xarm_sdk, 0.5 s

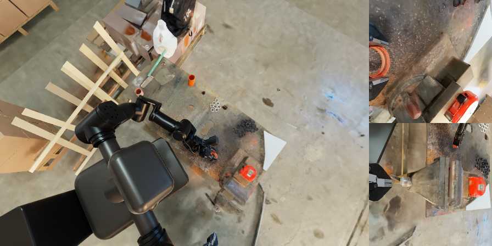R 127 -414 235, 56 19 -80, 32 -95 0, 0. L 371 -120 69, 43 -66 -62, -52 -74 43, 47. Camera 205 -24 1034, 12 19 -98, 85 -52 0
right.set_servo_cartesian([127.3, -414.0, 234.9, -179.8, -36.6, 18.7])
right.set_gripper_position(0)
left.set_servo_cartesian([370.9, -120.2, 68.8, 145.3, -41.3, -10.6])
left.set_gripper_position(378)

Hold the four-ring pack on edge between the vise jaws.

right.set_servo_cartesian([127.2, -413.9, 234.8, -179.8, -36.6, 18.7])
left.set_servo_cartesian([371.5, -130.7, 103.9, 140.1, -21.1, -2.5])
left.set_gripper_position(36)
